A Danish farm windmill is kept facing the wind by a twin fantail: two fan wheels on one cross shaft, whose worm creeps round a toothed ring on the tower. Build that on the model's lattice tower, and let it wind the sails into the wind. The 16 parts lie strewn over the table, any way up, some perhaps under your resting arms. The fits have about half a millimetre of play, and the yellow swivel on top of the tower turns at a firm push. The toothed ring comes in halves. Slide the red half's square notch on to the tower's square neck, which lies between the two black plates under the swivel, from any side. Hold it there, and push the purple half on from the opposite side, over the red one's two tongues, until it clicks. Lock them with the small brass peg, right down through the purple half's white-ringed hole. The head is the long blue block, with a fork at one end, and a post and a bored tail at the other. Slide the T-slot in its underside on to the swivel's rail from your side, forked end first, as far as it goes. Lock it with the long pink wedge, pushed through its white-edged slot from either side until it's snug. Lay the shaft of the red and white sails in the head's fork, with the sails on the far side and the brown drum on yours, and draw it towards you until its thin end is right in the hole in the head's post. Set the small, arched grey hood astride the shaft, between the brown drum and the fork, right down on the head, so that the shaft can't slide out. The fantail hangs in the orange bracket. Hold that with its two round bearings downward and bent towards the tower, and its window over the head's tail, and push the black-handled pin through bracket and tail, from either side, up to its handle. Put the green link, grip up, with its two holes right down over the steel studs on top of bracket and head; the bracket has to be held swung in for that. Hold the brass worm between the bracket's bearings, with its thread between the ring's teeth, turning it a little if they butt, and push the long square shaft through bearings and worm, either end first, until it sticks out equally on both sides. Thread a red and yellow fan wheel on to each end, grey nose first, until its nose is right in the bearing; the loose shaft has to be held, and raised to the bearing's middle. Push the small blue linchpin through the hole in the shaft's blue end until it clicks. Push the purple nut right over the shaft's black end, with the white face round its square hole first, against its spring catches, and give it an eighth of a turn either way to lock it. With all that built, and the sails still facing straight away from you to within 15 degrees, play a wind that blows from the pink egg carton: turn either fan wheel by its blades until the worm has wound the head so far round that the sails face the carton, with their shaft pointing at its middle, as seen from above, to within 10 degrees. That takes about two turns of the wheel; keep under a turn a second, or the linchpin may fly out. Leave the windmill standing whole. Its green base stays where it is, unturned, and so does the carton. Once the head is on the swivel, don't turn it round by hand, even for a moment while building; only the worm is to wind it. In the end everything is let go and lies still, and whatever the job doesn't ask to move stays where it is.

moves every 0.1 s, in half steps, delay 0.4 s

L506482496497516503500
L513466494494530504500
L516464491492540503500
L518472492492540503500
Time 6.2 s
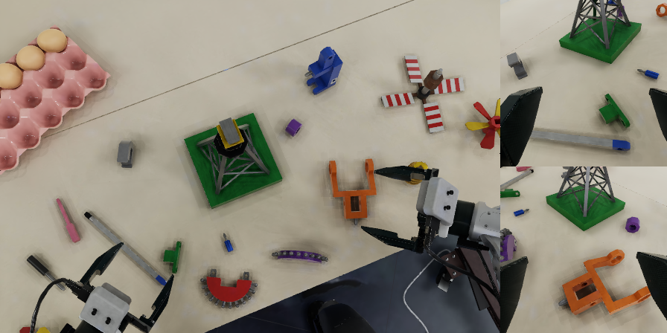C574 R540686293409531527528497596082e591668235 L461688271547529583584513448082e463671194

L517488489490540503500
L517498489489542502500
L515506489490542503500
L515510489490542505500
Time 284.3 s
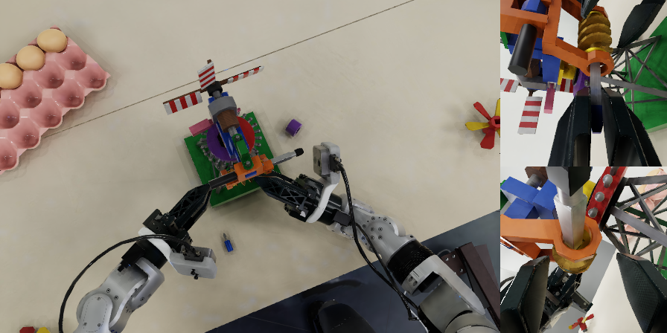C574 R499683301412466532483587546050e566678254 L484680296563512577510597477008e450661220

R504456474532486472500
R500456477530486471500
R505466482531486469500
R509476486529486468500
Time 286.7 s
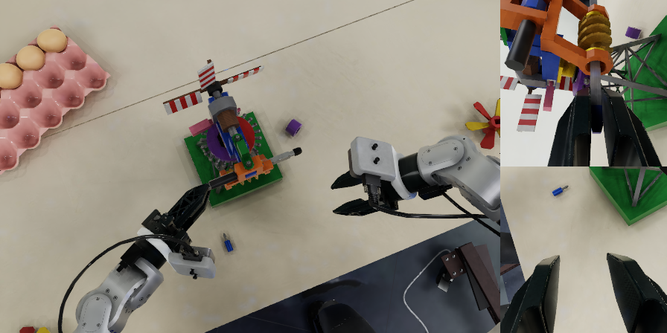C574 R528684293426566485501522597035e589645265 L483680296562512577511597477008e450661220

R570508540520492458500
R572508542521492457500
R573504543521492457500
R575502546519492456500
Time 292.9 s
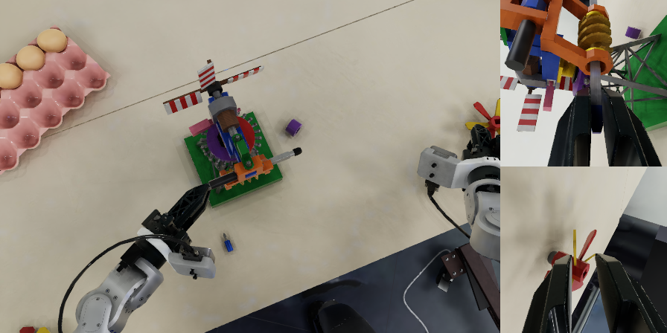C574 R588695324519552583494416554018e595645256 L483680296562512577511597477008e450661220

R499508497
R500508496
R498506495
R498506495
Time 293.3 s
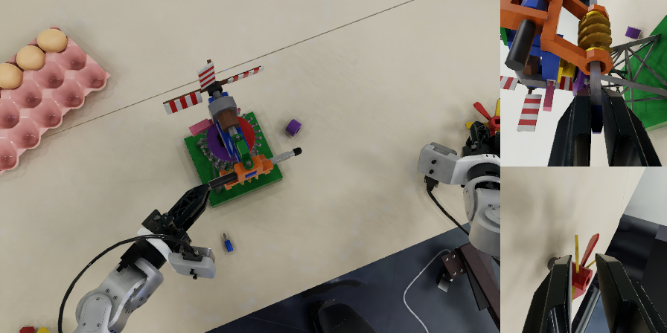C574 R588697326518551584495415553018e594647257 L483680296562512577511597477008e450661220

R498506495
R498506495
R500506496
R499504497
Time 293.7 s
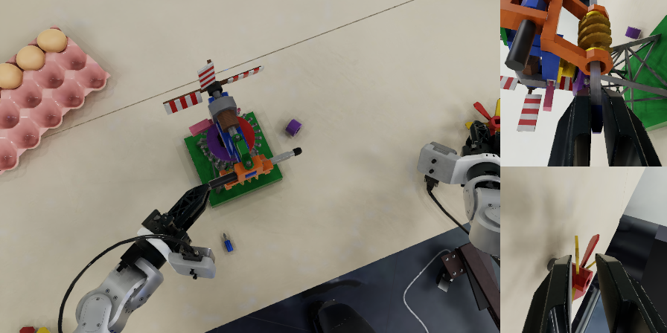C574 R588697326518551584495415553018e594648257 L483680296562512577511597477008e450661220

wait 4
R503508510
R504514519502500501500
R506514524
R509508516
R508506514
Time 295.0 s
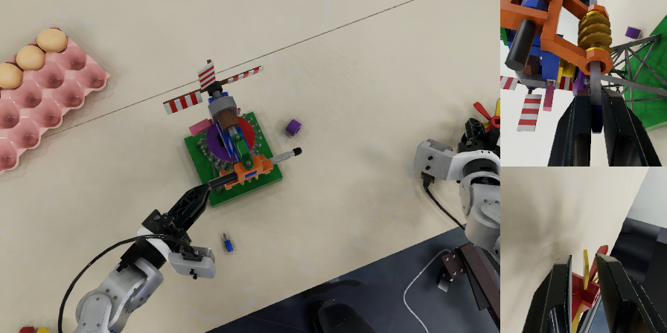C574 R588701328517551584495415553018e593651258 L483680296562512577511597477008e450661220

R505502508
R503500508
R503500508
R504498506
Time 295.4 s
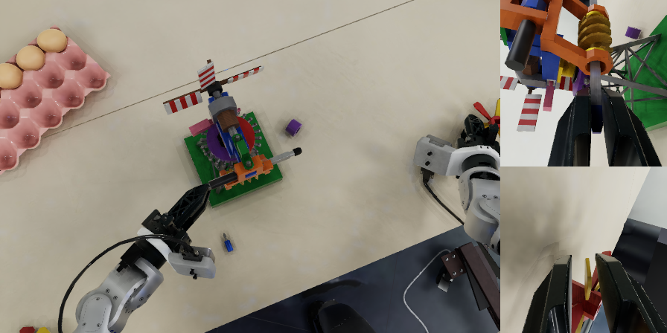C574 R589702331517551584495415553018e591652259 L483680296562512577511597477008e450661220

R503498503
R503498503500502500483
R503496503500502500483
R503496503500502500495
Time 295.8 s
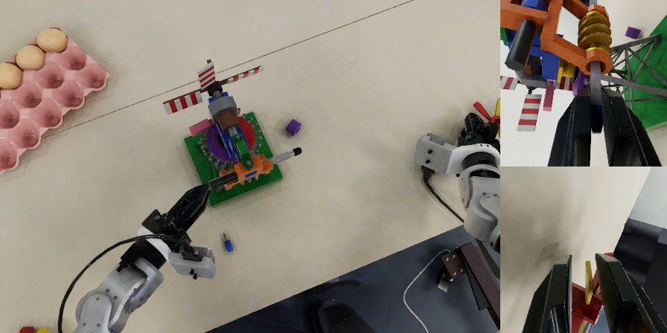C574 R589703332517551584495415553018e591653259 L483680296562512577511597477008e450661220

hold
hold
hold
hold
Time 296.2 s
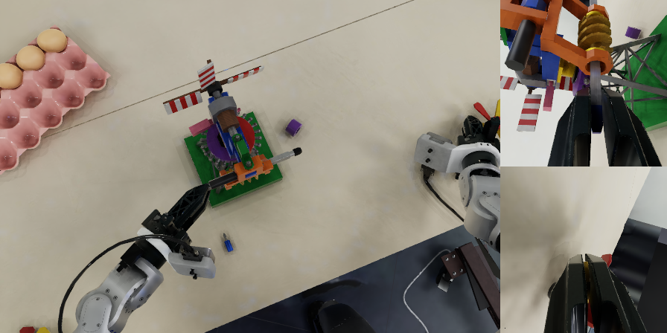C574 R589702332517551584495415553002e591653259 L483680296562512577511597477008e450661220

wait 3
R500474500
R498448499
R472442500497500518499
R444456500495502536499
R430476499493504547499
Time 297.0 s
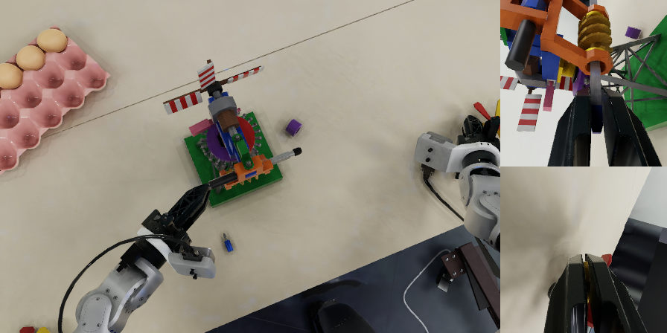C574 R589702332518551584495415553002e591652260 L483680296562512577511597477008e450661220

R429486496491506546499
R426488497491504546499
R422490496488504547499
R423488494488502547499
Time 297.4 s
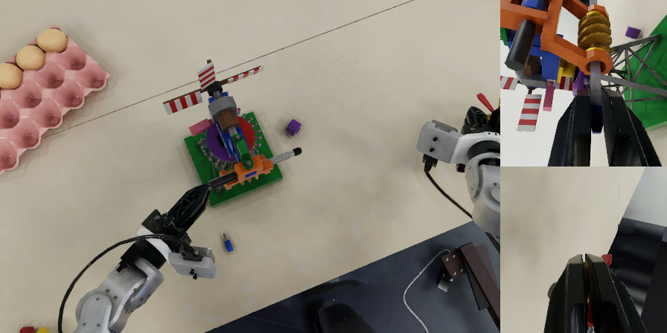C574 R585693332513555583505416555002e593646259 L483680296562512577511597477008e450661220

R423486494488502547499
R421484493488502547499
R419482493488500547499
R421480489488500547499
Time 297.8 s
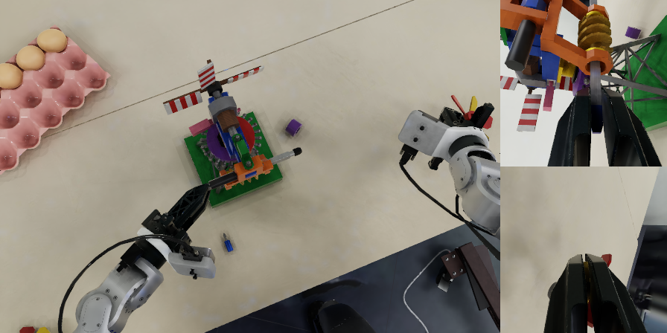C574 R573692331501562578529425560002e592647260 L483680296562512577511597477008e450661220

R421478489488498547499
R417474488487496546499
R418470486487496546499
R417468481487494546499
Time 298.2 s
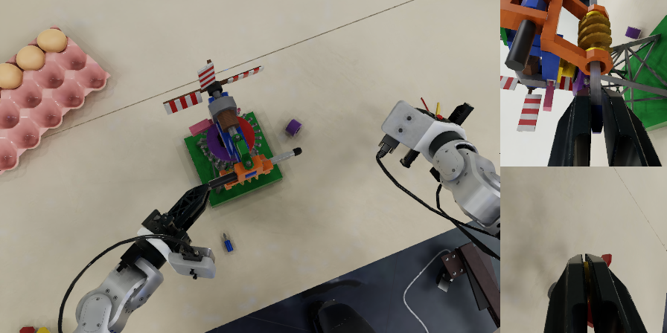C574 R560691330484567573548441564002e590650262 L483680296562512577511597477008e450661220

R418466479487494546499
R420462480487492546499
R422460481487492546499
R430458482485490546499
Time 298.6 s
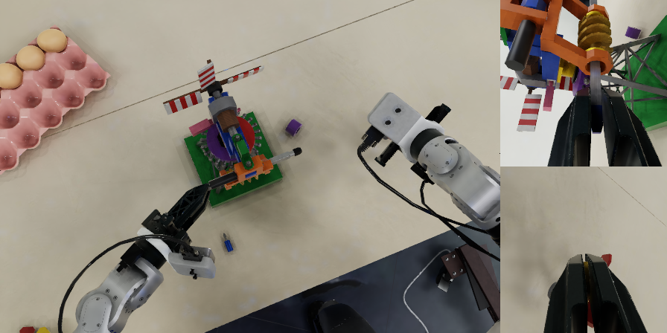C574 R547688327466566567561461569002e588653263 L483680296562512577511597477008e450661220

R436458482485490546499
R451454483485490546499
R458450482487488546499
R465460486493492534499
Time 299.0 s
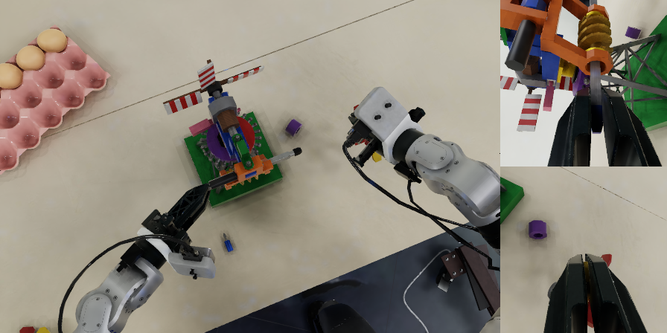C574 R534683324447560560566485574002e585657264 L483680296562512577511597477008e450661220

R470476489497494520499
R474486490499496508499
R476488491500498506499
R475490488500496504499e484516502
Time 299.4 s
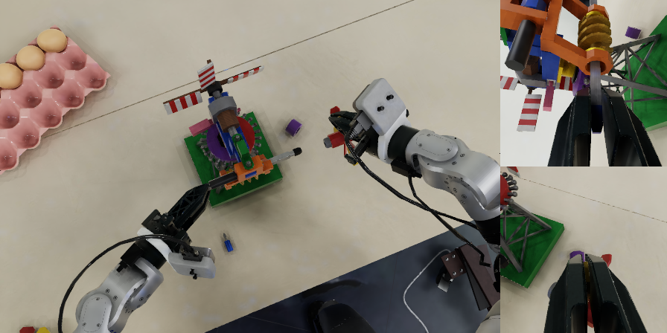C574 R526676322431550551563508577002e583659265 L483680296562512577511597477008e450661220

R475490486500496504499
R480488490
R487488495
R489490496
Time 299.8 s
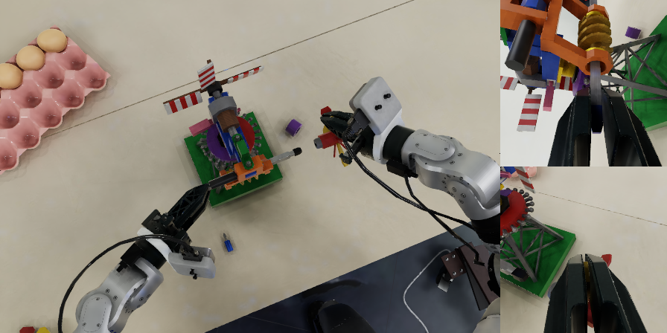C574 R523675320427548550562513578002e582660265 L483680296562512577511597477008e450661220

R491490496
R491490496502498505499
R491490496502498505499
R491490496
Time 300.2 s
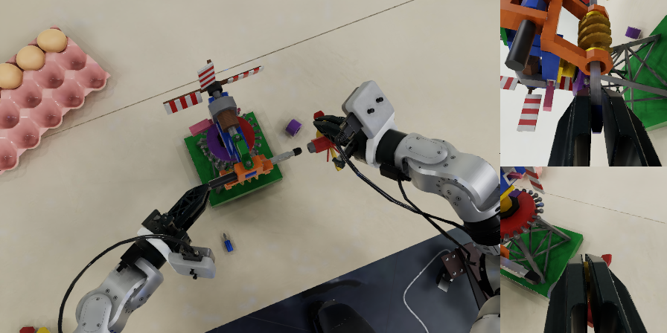C574 R521675319427548549561513578002e580662266 L483680296562512577511597477008e450661220

R494494498
R496496499
hold
hold
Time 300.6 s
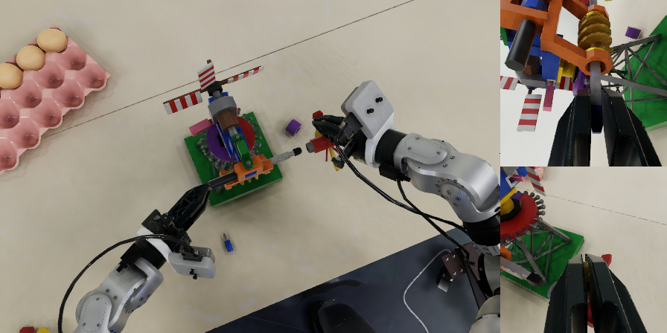C574 R520674319426547549561513578002e580662266 L483680296562512577511597477008e450661220

hold
hold
hold
R498500499502500501499
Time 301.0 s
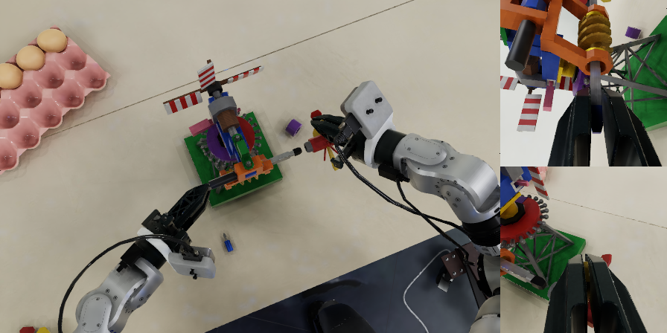C574 R519674319426546549560513578002e580662266 L483680296562512577511597477008e450661220

R496498499
R498498499503498499499
R498498499
R499498497503500499499
R497498497504500500499
R497498497
hold
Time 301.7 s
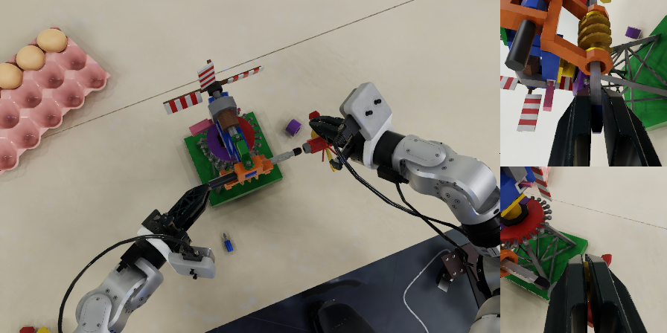C574 R519673318425545549560514579002e580662265 L483680296562512577511597477008e450661220

hold
hold
hold
R499500502
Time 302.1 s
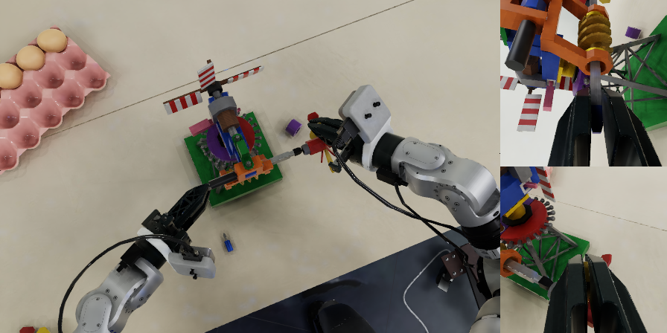C574 R518673318425544549559512580002e580663265 L483680296562512577511597477008e450661220

hold
R497502501
R496500500
R496500500
R496500500
R494502498
R493502497
R491502496
R491502495
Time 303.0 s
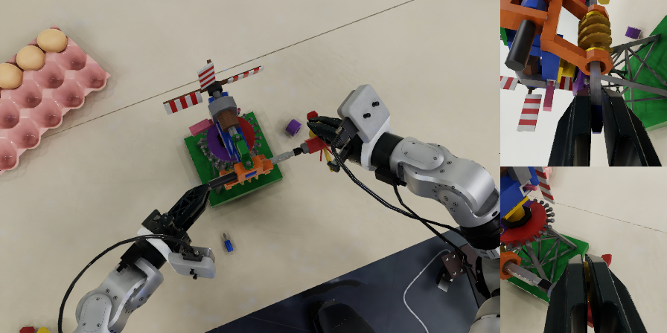C574 R518673318425543550560512579002e579663265 L483680296562512577511597477008e450661220

R490502494
R490500494
R490500494
R490500494
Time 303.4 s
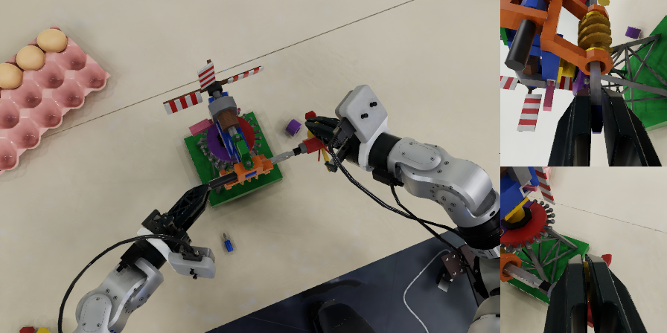C574 R517673318425544550560512579002e579663265 L483680296562512578511597477008e450661220

R490500494
R491500495
R493498495
R494498493
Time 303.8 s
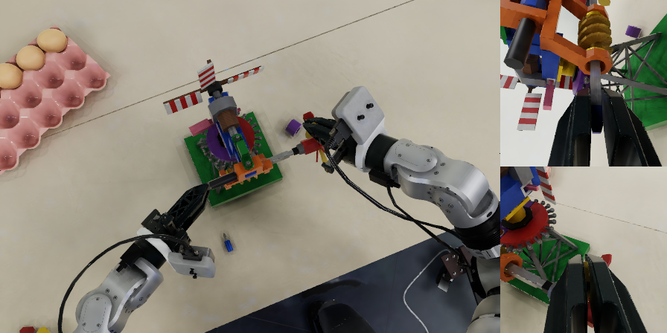C574 R516673318426544551561511579002e578664266 L483680296562512578511597477008e450661220

R495500496
hold
hold
hold
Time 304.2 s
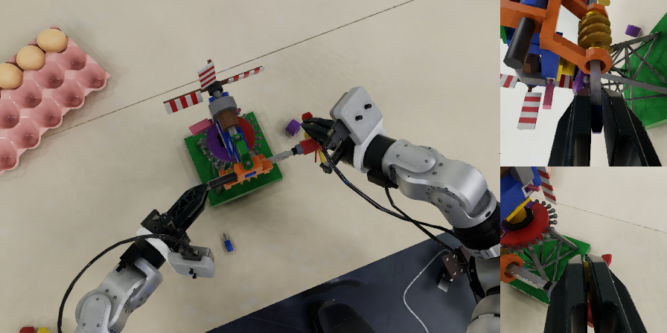C574 R516673317426544550560511579002e578664266 L483680296562512578511597477008e450661220

hold
L502500501499500502493
R501502503499500502499 L499500502
hold
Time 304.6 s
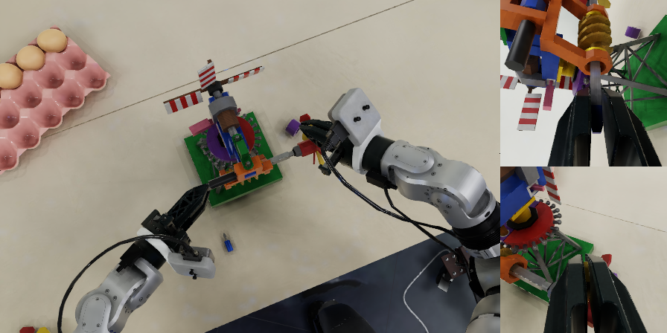C574 R515673317425544550560511579002e578664266 L483680296562512577511597477008e450661220

R502504501499500502499
hold
hold
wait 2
R500502500
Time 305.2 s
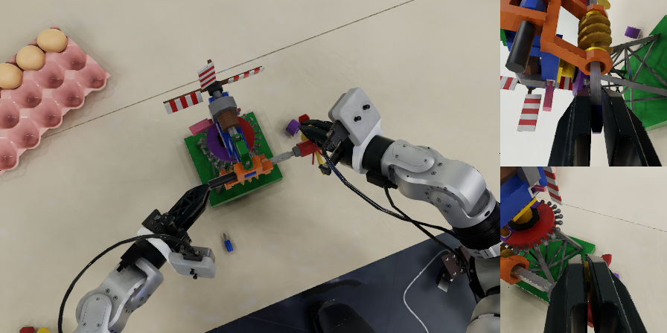C574 R515673317424543549559513580002e578664266 L483680296562512577510597477008e450661220

R496502499
R494502498
R495500496
R490498494
R486498492
R486498492
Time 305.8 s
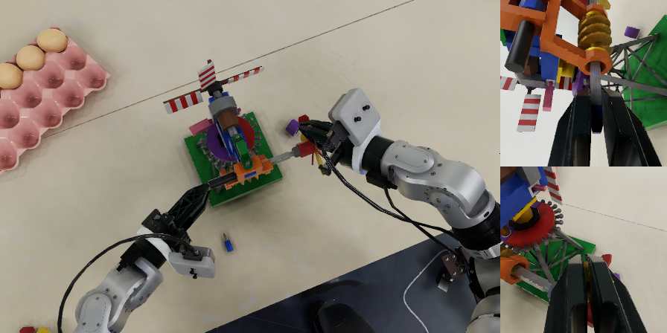C574 R515674317424543549559513580002e578664266 L483680296562513577510597476008e450661220

R484498492
R483498489
R485498490
R485498490
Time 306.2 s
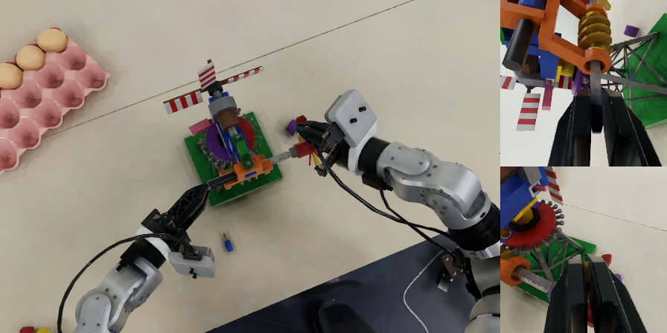C574 R514674317425543550560513579002e577665266 L483681296562513577510597476008e450661220

R481498488
R482496487 L504500500
R478496485 L505500498
R473496481499494502499 L507500498
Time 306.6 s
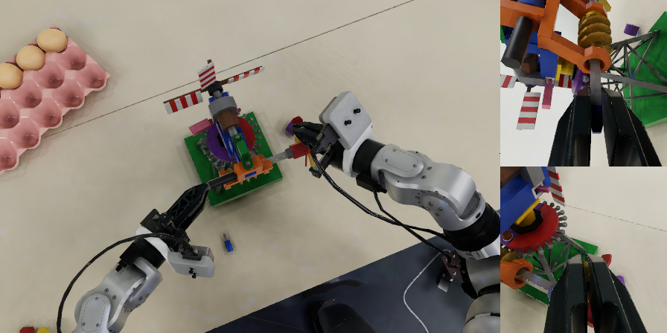C574 R513674317426544551561512578002e575665266 L482681297562513578509597476008e450661220

R500500500500500500499 L507500498
R500500500500500500499 L507498498
L507498498
L506498500
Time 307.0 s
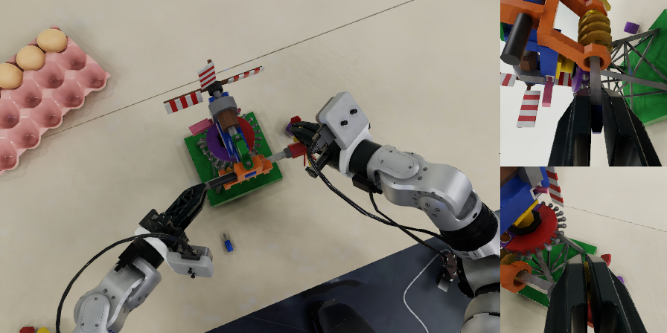C574 R512674317428544553563510577002e575666266 L482681297561513578509597476008e450661220

R496500499 L507498498
R496500499 L506498500
R497498497 L504498500
R497498497499496504499 L504498500
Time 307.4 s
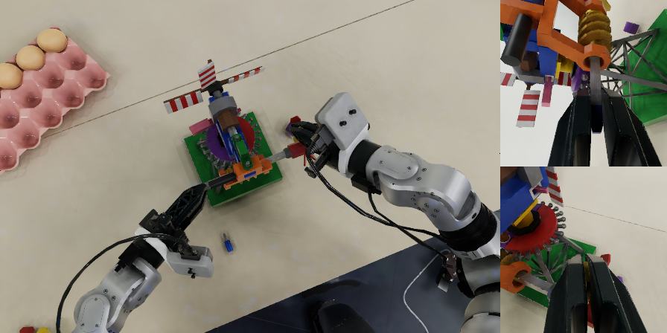C574 R512674317428544553563510577003e574666266 L482681297561513578510597476008e450661220

R498496495499494504499 L505498498
R500496496498494506499 L504498500500500500493
R500496496498494506499 L503498499
R498496495498494506499
R496498494499496504499
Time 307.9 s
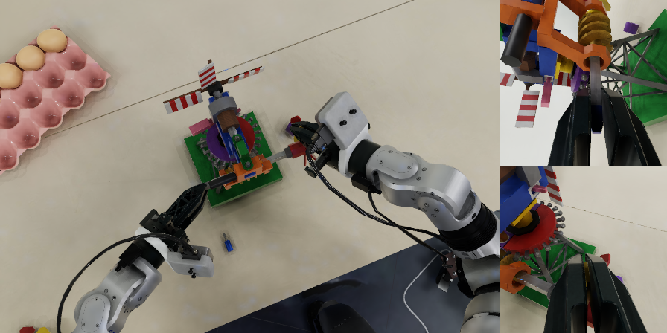C574 R512674317428544553563510577003e574666266 L482681297561513578510597476008e450661220

R496498494
R498496495
R498496495
hold
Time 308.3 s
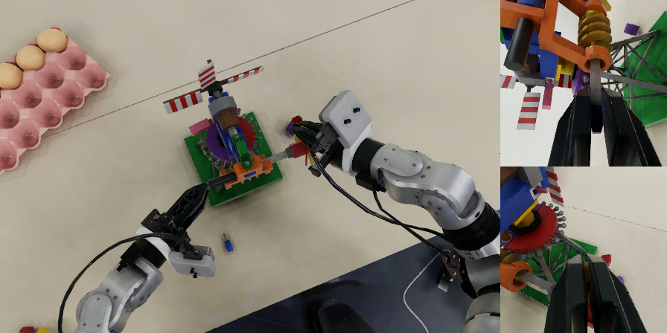C574 R513674317426544551561512578002e575665266 L483681297561513578509597476008e450661220

R503500503 L495502502
R503502503 L495502502
R503502503 L496504500
R503502503 L496502500
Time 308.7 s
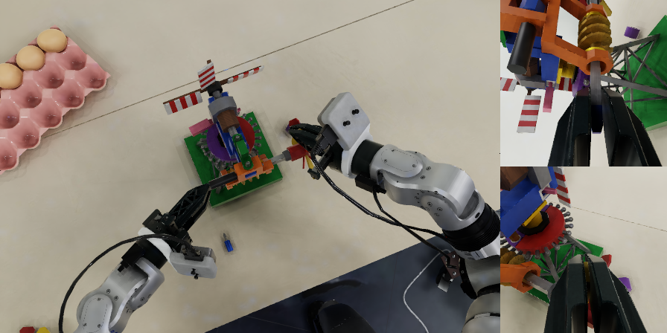C574 R511673316424542549559514579002e575665266 L483680296562513577510597476008e450661220

L496502500
L496502500
L496502500
L497502501
R502500501503500499499 L497502501
R501498498505500498499
R495498496
R488498493
R486500492
R483498489
R479498488
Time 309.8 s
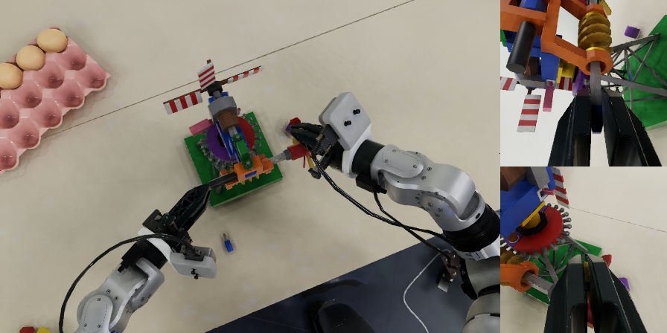C574 R512673316425542551560512579002e575666266 L483680296562513578510597476008e450661220

R479498488
R500500500500500500499
R500500500 L504498500
L504498500
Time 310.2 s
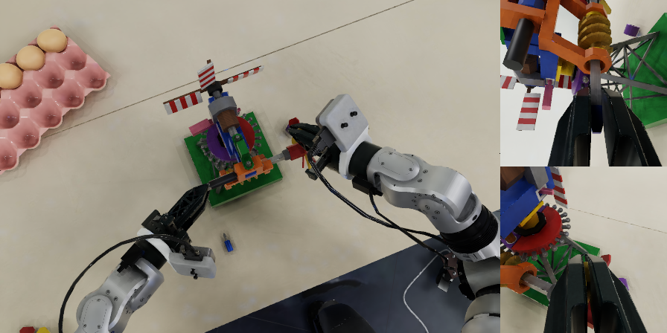C574 R511674316426543552562511578003e575666266 L483681296561513578510597476008e450661220

L503498499
hold
R496498499 L504498500
R499496497499496504499 L504498500500500500493
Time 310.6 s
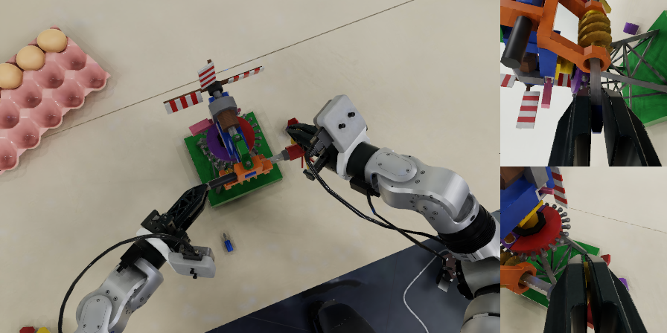C574 R511674316427543553562511578003e574666266 L482681296561514578509597476008e450661220

R499496497499496504499 L504496500
R499494497500494504499 L504496500500498500493
R499496497500496504499
R497498497
R497498497
R496498499
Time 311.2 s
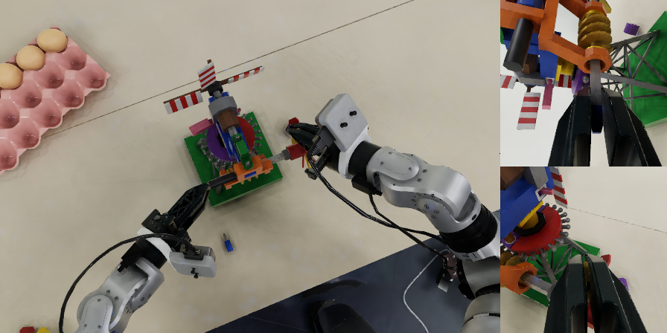C574 R511674316426543552561512578002e575666266 L483680297561514578509597476008e450661220

R496498499
R496498499
hold
hold
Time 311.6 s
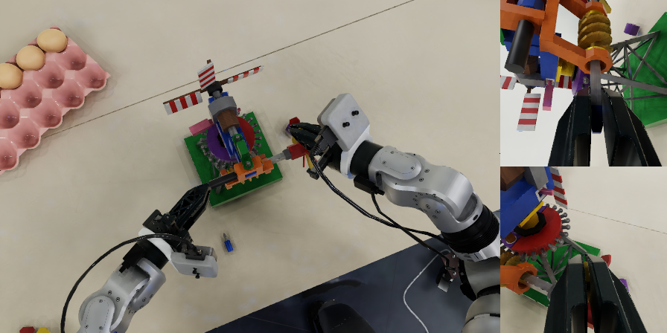C574 R512674316425542551561512579002e575666266 L483680296560514579509597476008e450661219

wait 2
R497498497
R495498496
R493498495
R491498495500496500499
R490500494
R488500491
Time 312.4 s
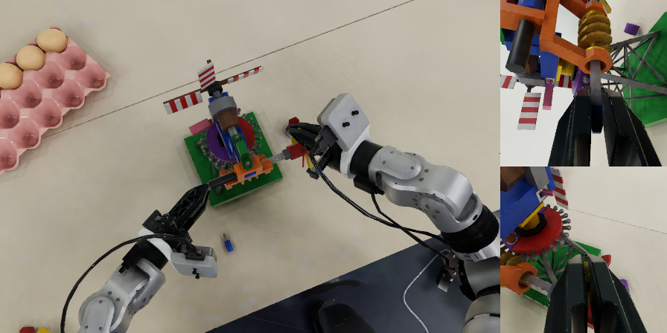C574 R511674316425541551560512579002e575666266 L483680296560514579510597476008e450661219

R500500500500500500499 L503504499
L503502499
L504502500
R503500499 L504502500
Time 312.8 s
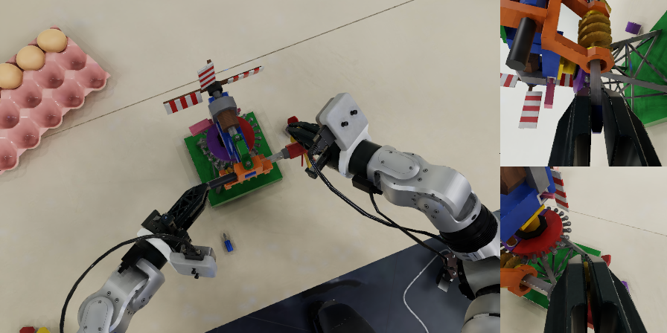C574 R511673316425541552561512579002e575666266 L483680296560513579510597476008e450661219

R506500500 L504502500
R506500500 L503502499
R506500502 L503504499
R506500502 L503504499
R504500501
R504500501
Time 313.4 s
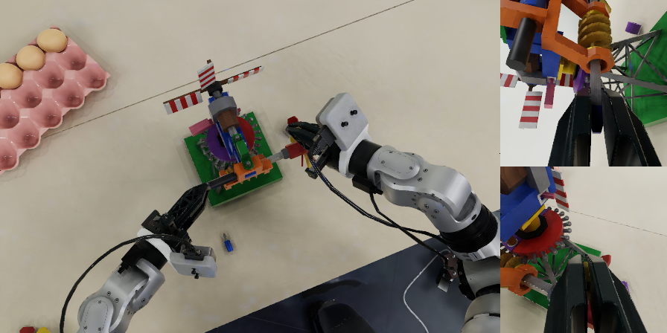C574 R511673316425541551560512579002e575666266 L483680296560513579510597476008e450661219

R504502501
R504502501
R504502500
R504502500 L498504499
